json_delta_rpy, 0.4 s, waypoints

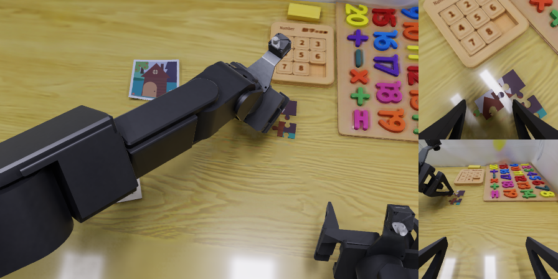R 387 -223 78, 93 1 -36, 0 -100 -3, 100. L 598 -78 24, 45 -36 -82, -61 -79 1, 58. Camera 108 -27 760, 49 4 -87, 8 -100 0

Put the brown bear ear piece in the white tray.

{"right": {"position": {"x": 0.3, "y": 0.1, "z": 0.2}}, "left": {"position": {"x": 0.6, "y": 1.8, "z": -13.2}, "rotation": {"roll": 0.1, "pitch": 0.0, "yaw": 0.0}, "grip": 0.59}}
